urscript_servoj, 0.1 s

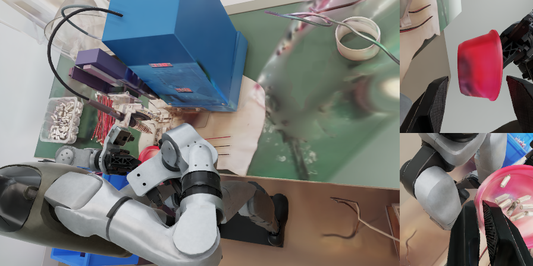R joints 26 -74 -3 -31 8 -35 71, 59 -138 100, -28 62 -73, 75 62 23, 6. L joints 3 16 -15 -13 -72 72 -29, 99 -62 84, -2 -100 0, -7 0 100, 53. Camera -3 -550 722, 23 47 -85, 11 -88 -46
servoj([0.4509, -1.2983, -0.0562, -0.5397, 0.1433, -0.6058, 1.2430]) # right
rq_move(236) # right
servoj([0.0577, 0.2868, -0.2647, -0.2203, -1.2559, 1.2516, -0.5048]) # left
rq_move(90) # left

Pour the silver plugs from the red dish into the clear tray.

rq_move(255) # right
servoj([0.0546, 0.2664, -0.2771, -0.2101, -1.2514, 1.2506, -0.4876]) # left
rq_move(92) # left
